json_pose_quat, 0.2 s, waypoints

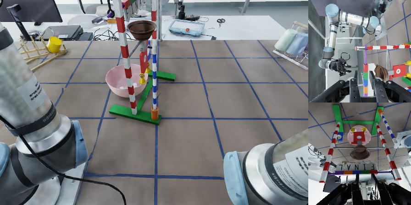R 443 -58 485, 15 70 -70, -97 23 2, 32. L 418 244 477, -25 -93 -26, 8 25 -97, 30. Camera -133 -7 579, 68 2 -73, 2 -100 -2
{"right": {"position": [0.443, -0.058, 0.485], "rotation": [0.296, -0.569, 0.725, 0.250], "gripper": 0.032}, "left": {"position": [0.418, 0.244, 0.477], "rotation": [0.074, -0.107, -0.787, 0.603], "gripper": 0.030}}

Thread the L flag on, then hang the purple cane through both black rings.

{"right": {"position": [0.444, -0.058, 0.485], "rotation": [0.295, -0.572, 0.724, 0.249]}, "left": {"position": [0.419, 0.248, 0.479], "rotation": [0.073, -0.104, -0.784, 0.607]}}
